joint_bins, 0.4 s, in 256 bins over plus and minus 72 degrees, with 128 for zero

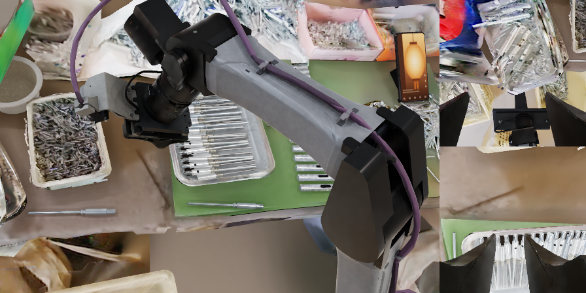R joints 38 118 103 -61 -16 -57, 332 -27 97, 1 36 -93, 99 11 5, 31. L joints 11 86 110 -87 5 11, 278 354 296, 46 -1 -89, -1 -100 0, 87. Camera -3 10 703, 45 -20 -87, -9 -98 18

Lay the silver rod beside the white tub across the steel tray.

153 136 134 132 137 158 105 128 128 128 128 128 128 255
